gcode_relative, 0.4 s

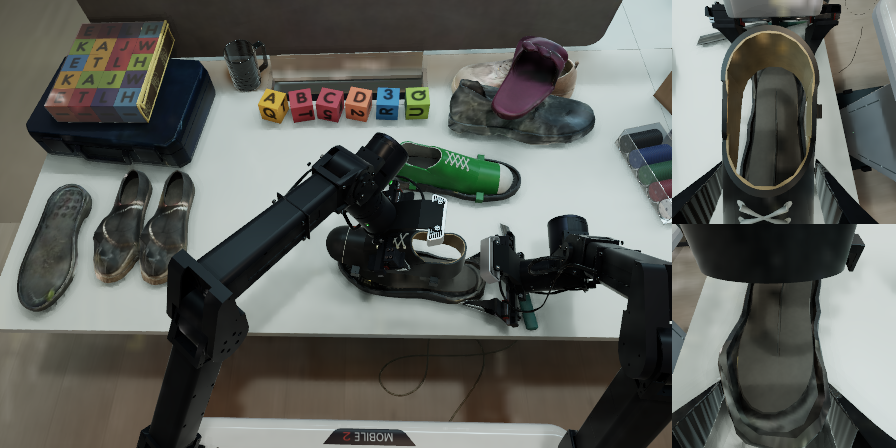R 321 -184 17, 8 84 -53, 99 -11 -2, 79. L 345 -65 112, -10 -50 -86, -99 16 2, 70. Camera -1 -4 853, 46 8 -88, 4 -100 -6

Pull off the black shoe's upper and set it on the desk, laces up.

T1 G91 G1 X0.0 Y0.0 Z0.0 A0.0 B0.0 C0.0 S87.8
T2 G91 G1 X20.6 Y42.2 Z5.1 A-0.2 B0.0 C2.0 S28.5
